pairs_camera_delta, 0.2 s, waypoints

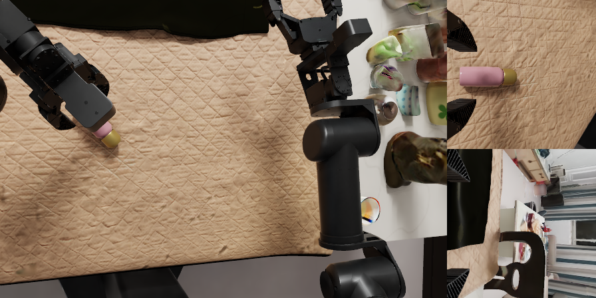R 136 -341 784, -24 -96 12, 92 -18 36, 105. L -253 -75 735, -1 27 96, -69 69 -20, 64. Camera 870, 37 10 -92

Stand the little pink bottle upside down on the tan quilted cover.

L: position x=-3 y=+7 z=+28 rotation rx=-0.1 ry=+0.0 rz=+0.1 grip=-1
